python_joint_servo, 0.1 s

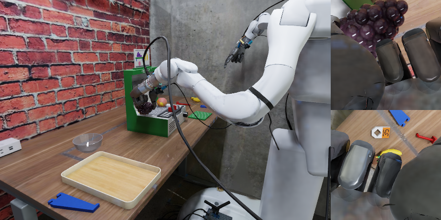R joints -150 -56 108 -134 47 -63 20, 319 -529 325, 30 49 -82, -27 87 42, 94, tips -33 -104 249, -34 -216 249, -3 -137 150, 18 -140 143, 34 -152 127. L joints 48 32 16 -122 60 30 -44, 571 178 146, 6 -26 -96, 94 34 -3, 67, tips -53 128 240, -55 208 239, -19 146 142, 0 150 132, 19 159 122. Camera 42 970 418, 45 -85 -28, -88 -47 0
right.servo_j([-2.623, -0.972, 1.876, -2.333, 0.815, -1.091, 0.353])
right.gripper.move(0.094)
right.move_thumb(-0.033, -0.104, 0.249)
right.move_index(-0.034, -0.216, 0.249)
right.move_middle(-0.003, -0.137, 0.150)
right.move_ring(0.018, -0.140, 0.143)
right.move_little(0.034, -0.152, 0.127)
left.servo_j([0.844, 0.561, 0.283, -2.124, 1.039, 0.532, -0.773])
left.gripper.move(0.067)
left.move_thumb(-0.053, 0.128, 0.240)
left.move_index(-0.055, 0.208, 0.239)
left.move_middle(-0.019, 0.146, 0.142)
left.move_ring(0.000, 0.150, 0.132)
left.move_little(0.019, 0.159, 0.122)

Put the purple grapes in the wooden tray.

left.servo_j([0.883, 0.587, 0.232, -2.121, 1.009, 0.507, -0.752])
left.gripper.move(0.024)
